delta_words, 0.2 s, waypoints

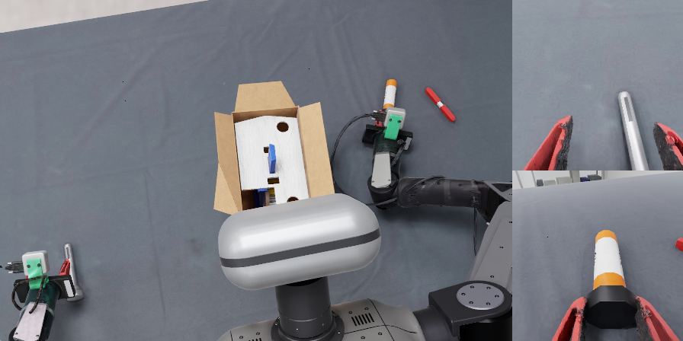R 314 1268 639, 18 29 94, 98 0 -19, 33. L -425 1222 268, -11 61 78, 99 2 12, 54. Camera 1287, 0 93 37, 100 0 0

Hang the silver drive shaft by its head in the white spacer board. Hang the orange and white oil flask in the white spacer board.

R up 1 tipaway 0 close 32 L right 44 up 6 near 69 tipaway 12 ccw 13 tipleft 2 open 4
